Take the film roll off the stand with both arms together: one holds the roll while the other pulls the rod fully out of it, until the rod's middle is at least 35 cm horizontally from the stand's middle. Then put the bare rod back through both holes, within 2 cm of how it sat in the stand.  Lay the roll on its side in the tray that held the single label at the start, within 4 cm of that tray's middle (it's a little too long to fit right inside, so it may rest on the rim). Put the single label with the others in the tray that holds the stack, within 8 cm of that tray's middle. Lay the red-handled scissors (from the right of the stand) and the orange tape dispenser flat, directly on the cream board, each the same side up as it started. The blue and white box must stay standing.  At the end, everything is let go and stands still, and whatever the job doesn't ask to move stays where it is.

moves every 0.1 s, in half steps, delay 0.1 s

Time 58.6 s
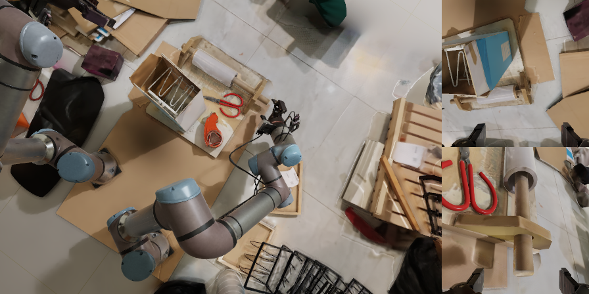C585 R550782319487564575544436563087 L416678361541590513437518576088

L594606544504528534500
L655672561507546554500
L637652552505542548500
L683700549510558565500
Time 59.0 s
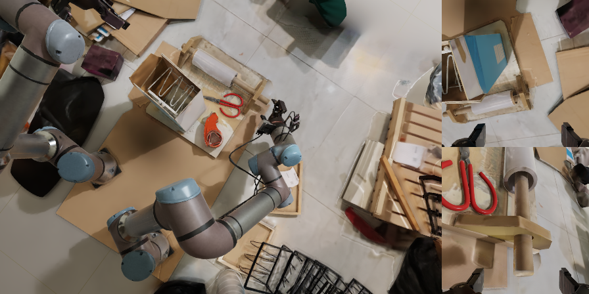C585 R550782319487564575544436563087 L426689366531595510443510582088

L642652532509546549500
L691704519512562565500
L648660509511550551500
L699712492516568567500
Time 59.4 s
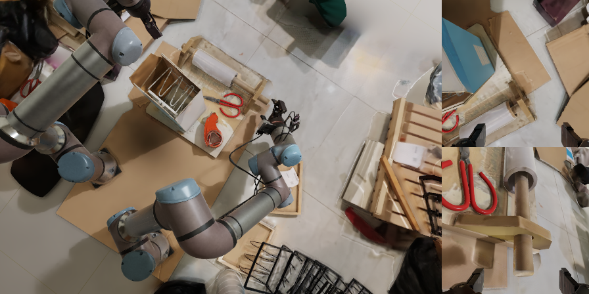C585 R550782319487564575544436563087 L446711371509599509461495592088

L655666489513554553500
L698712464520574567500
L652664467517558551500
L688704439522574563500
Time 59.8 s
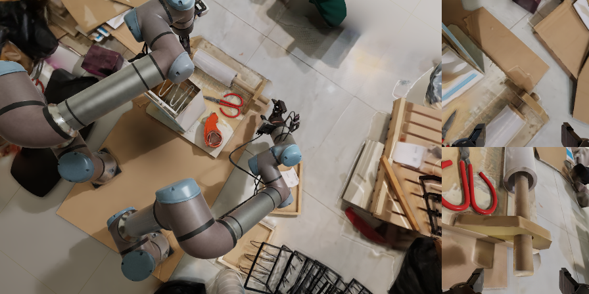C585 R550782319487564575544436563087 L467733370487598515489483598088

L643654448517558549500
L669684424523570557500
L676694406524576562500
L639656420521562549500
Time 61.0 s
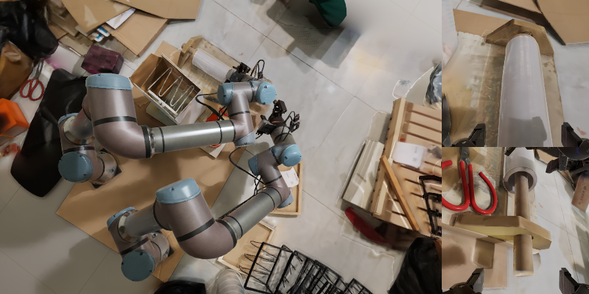C585 R550782319487564575544436563087 L507777350462579549554476581088

hold
hold
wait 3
R498504508500500500468 L494508508
R495508514500500500468 L489516513
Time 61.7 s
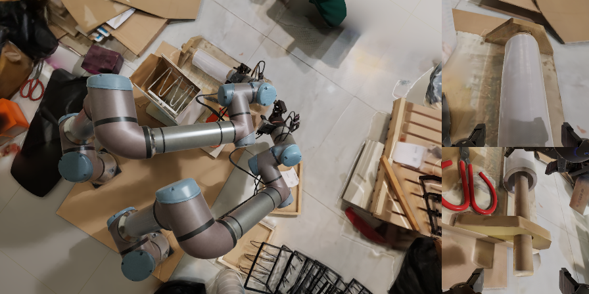C585 R550782319487564575544436563087 L507778350462579549555476580088

R495510522500500500468 L485524521
R495512520 L487522519
R495516520500498502478 L487524519
R495516520500498502494 L487524519
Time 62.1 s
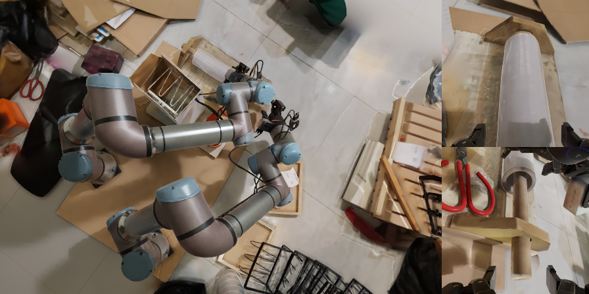C585 R549782321487564576544435562059 L506780352462579549555476580088

R495518520 L487524519
R493518520 L487526519
R493518520 L487524519
R495516518 L489522517
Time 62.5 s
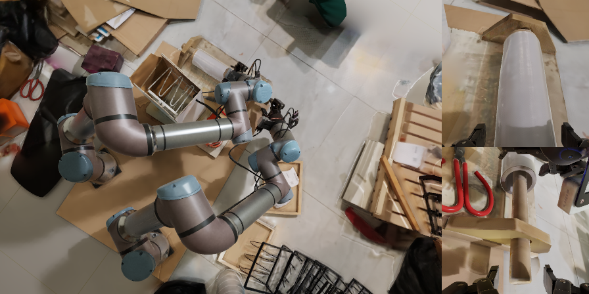C585 R549783323486564576544436563056 L504783354462579549555476580088

R495516516 L489520517
R497516514 L489518515
R497514512 L491518514
R497514512 L491516512
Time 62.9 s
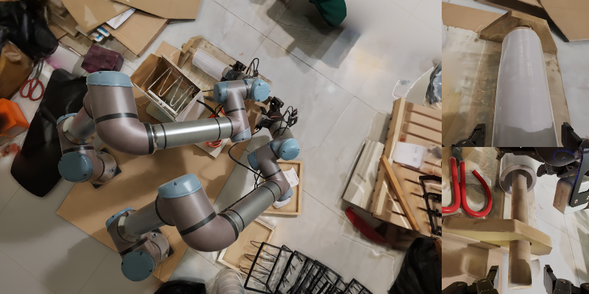C585 R548784325486564576544436563056 L503785356462579549555476580088

R497512510 L493514512
R498512508 L494510508
R498512508 L496510508
R498512508 L496508508
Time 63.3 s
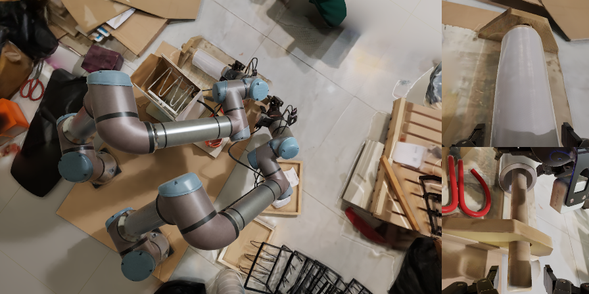C585 R548785326486564576544436563056 L502787357462579549555476580088

R498512506 L496508508
R498510506 L496508508
R498510506 L496508508
R498510506 L496508506
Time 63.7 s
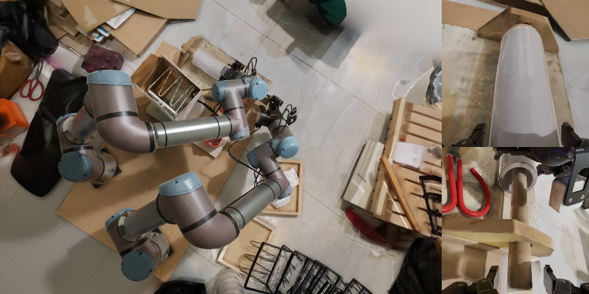C585 R548786327486564576544436563056 L502788358462579549555476580088

R498510506 L496508506
R498510506 L496508506
R498510504 L496506506
R498510504 L496506506
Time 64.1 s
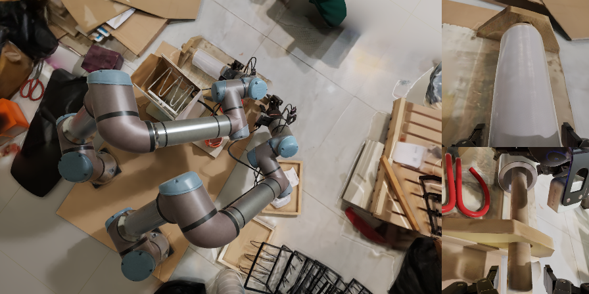C585 R548786327486564576544436563056 L501789359462579549555476580088

R498510504 L496506506
R498510504 L496506506
R498510506 L496506506
R498510506 L496508506
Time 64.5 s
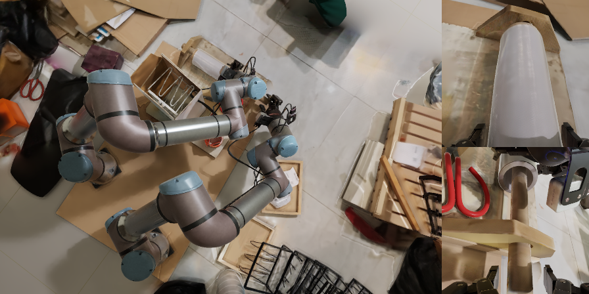C585 R548787328486564576544436563056 L501789359462579549555476580088

R500510504 L496506506
R500510504 L496506504
R500508502 L496506502
R498508502498500500460 L496506502500500502460
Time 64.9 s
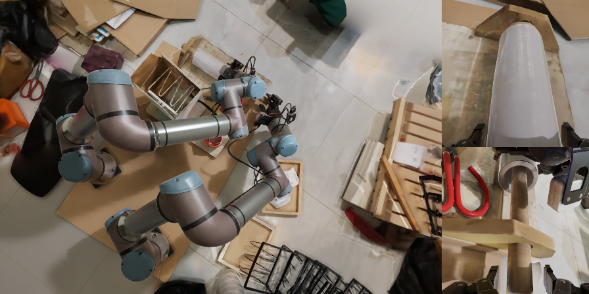C585 R548787328486564576544436563056 L501789360463579549555476580088

R498506502498500500460 L496506502500500502460
R498506500498500500460 L496506502500500502460
R500504500 L496506500
R500504500500500500460 L496504500500498502460
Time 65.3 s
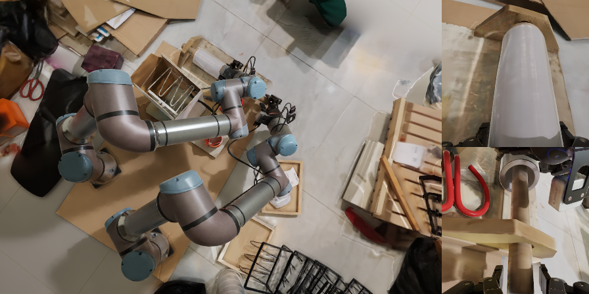C585 R548788328486564575544436563038 L501789360463579550555475580079

R500502500500500500470 L496502500500498502460
R500502500500500500470 L496502500500498502460
R500502500500500500470 L496502500
L496502500
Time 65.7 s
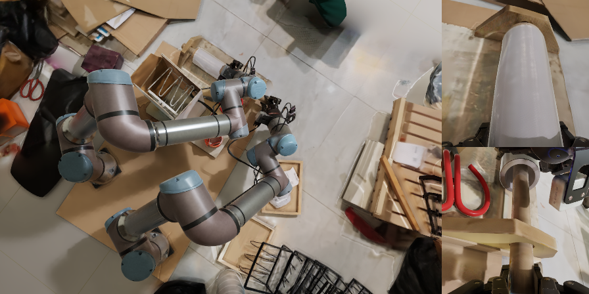C585 R548788329486564575544436563030 L501789360462578549554475580079

L496502500
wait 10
R508500492
R519500485
R527500478
R538500472
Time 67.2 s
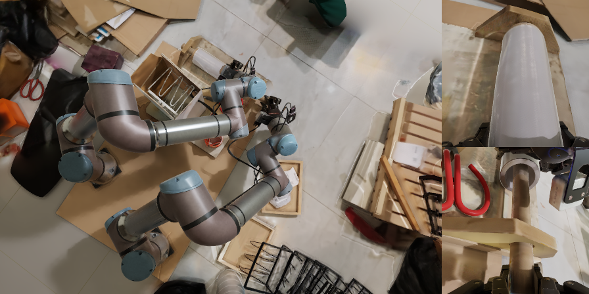C585 R548788328486564575544436563030 L501789360462578549554475580079

R542500468
R542500468
R544500469
R542500470
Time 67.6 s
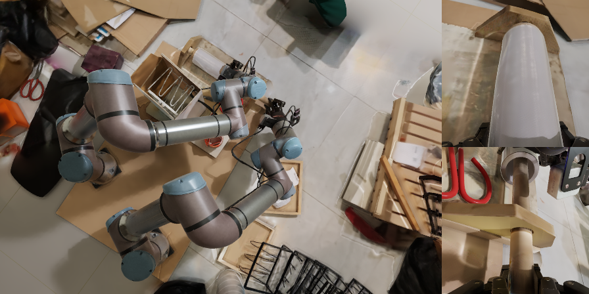C585 R552788325486565575544436563030 L501789360462578549554476580079

R542500470
R542500470
R542500470
R542500468
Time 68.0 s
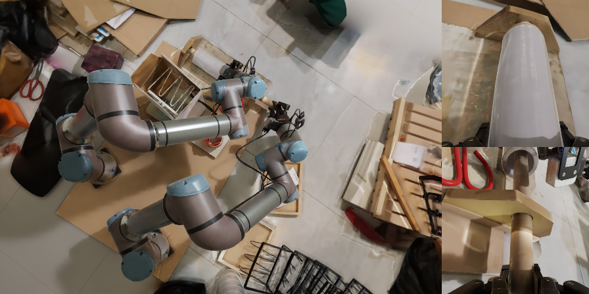C585 R557788322486565575544436563030 L501789360462578549554476580079

R542500468
R542498468
R544498469
R542498470
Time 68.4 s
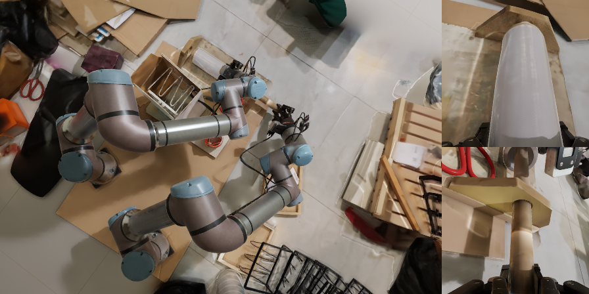C585 R562788318486565575544436563030 L501789360462578549554476580079

R542498470
R542498470
R542498470
R542498470
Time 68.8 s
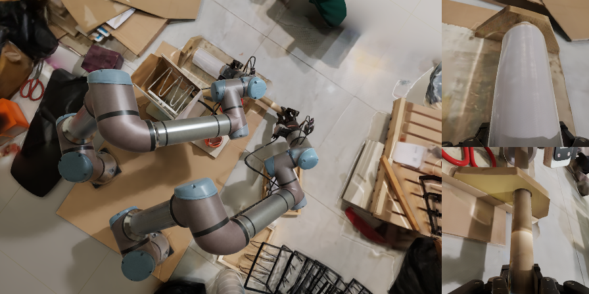C585 R567788315486565575544436563030 L501789360462578549554476580079

R542498470
R542498470
R544498469
R542498470
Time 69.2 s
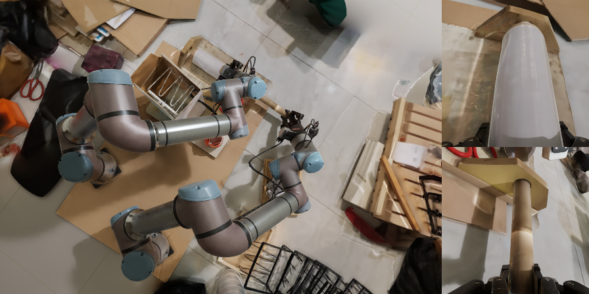C585 R571788312486565575544436563030 L501789360462578549554476580079

R542498470
R542496470
R542496470
R542496470
